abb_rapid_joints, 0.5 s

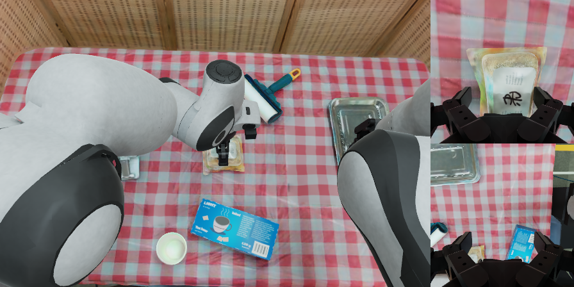R joints 0 -40 0 -154 1 113 44, 330 -244 316, -1 1 -100, -100 -2 1, 85. L joints -11 27 -15 -127 7 148 7, 466 4 38, -10 -2 -99, -99 -13 10, 85. Camera 159 3 862, 36 2 -93, 8 -100 1
T_ROB_R: MoveAbsJ [0.2,-40.5,0.3,-154.0,0.7,113.0,44.2], vmax, fine, tool0;
T_ROB_R: g_MoveTo 84.9;
T_ROB_L: MoveAbsJ [-11.5,27.1,-14.9,-126.7,6.7,147.9,7.2], vmax, fine, tool0;
T_ROB_L: g_MoveTo 85.0;

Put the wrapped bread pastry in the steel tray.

T_ROB_R: MoveAbsJ [2.4,-34.3,3.9,-154.2,2.9,119.5,47.4], vmax, fine, tool0;
T_ROB_L: MoveAbsJ [-9.0,15.1,-17.1,-129.4,2.0,139.1,10.8], vmax, fine, tool0;
T_ROB_L: g_MoveTo 84.7;
